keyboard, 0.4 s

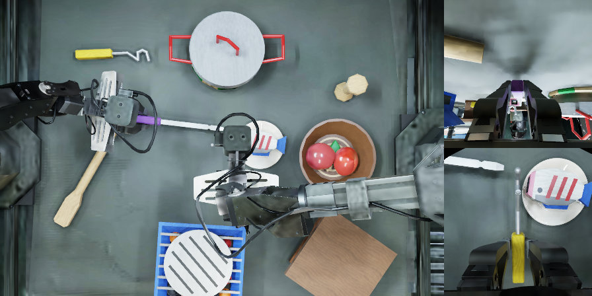R 29 805 -38, 0 99 17, 100 0 0, 17. L -153 822 83, 67 73 -11, 14 1 99, 15. Camera 844, 1 100 3, 100 -1 0

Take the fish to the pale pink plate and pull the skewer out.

R> a17 f22 s5 x17 L> a17 f13 w7 k1 j2 x15
